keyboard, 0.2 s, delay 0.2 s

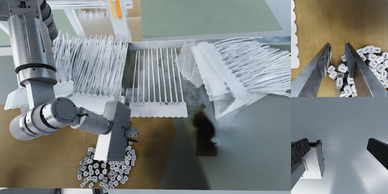R 42 446 -540, 1 100 1, 33 0 -94, 96. L -48 512 66, 39 92 -4, -7 -1 -100, 22. Camera 556, -1 91 42, 100 1 0

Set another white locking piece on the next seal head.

L> a19 f1 s6 i1 q3 l1 x1
